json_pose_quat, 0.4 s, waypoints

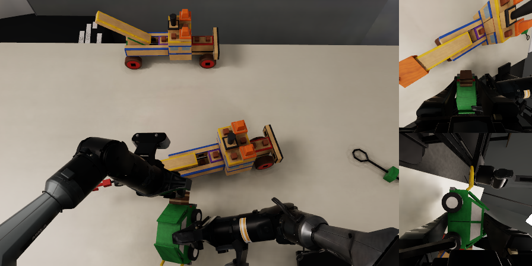R 126 24 98, -4 87 -49, -20 47 86, 70. L 215 59 147, -2 -44 -90, -20 -88 44, 44. Camera 9 5 865, 43 -1 -90, 0 -100 1
{"right": {"position": [0.126, 0.024, 0.098], "rotation": [0.035, -0.096, 0.857, 0.505], "gripper": 0.070}, "left": {"position": [0.215, 0.059, 0.147], "rotation": [0.228, 0.968, -0.100, 0.013], "gripper": 0.044}}

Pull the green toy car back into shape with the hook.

{"right": {"rotation": [0.036, -0.097, 0.857, 0.505], "gripper": 0.057}, "left": {"position": [0.214, 0.042, 0.110], "rotation": [0.224, 0.969, -0.104, 0.007], "gripper": 0.046}}
